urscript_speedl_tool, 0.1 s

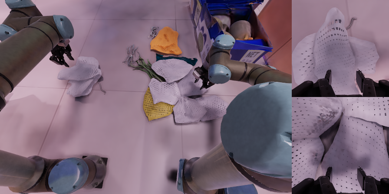R 302 677 423, 0 100 0, -48 0 88, 50. L -464 539 508, 0 100 0, -20 0 -98, 49. Camera 754, -4 89 45, 100 4 0

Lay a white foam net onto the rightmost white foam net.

speedl(in_tool([0.003, -0.001, 0.019, 0.00, 0.00, 0.00]), a=5) # right
rq_move(108) # right
speedl(in_tool([0.000, -0.001, -0.004, 0.00, 0.00, 0.00]), a=5) # left
rq_move(110) # left
